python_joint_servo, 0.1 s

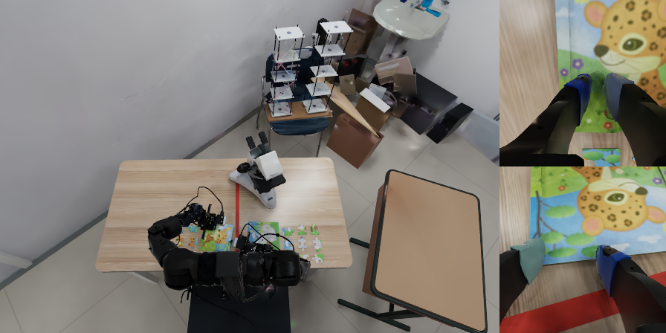R joints 11 24 -67 58 7 15 28, 179 41 15, 25 84 -49, 96 -28 1, 40. L joints -52 -35 87 64 -17 -44 13, 270 113 34, -4 -33 -94, -99 14 -1, 11. Camera -155 -47 1329, 51 -1 -86, 0 -100 1
right.servo_j([0.200, 0.413, -1.163, 1.015, 0.124, 0.263, 0.485])
right.gripper.move(0.040)
left.servo_j([-0.903, -0.619, 1.511, 1.112, -0.293, -0.770, 0.228])
left.gripper.move(0.011)

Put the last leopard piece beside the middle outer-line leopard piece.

right.servo_j([0.190, 0.429, -1.176, 0.999, 0.114, 0.264, 0.426])
left.servo_j([-0.893, -0.712, 1.513, 1.195, -0.292, -0.761, 0.218])
left.gripper.move(0.005)
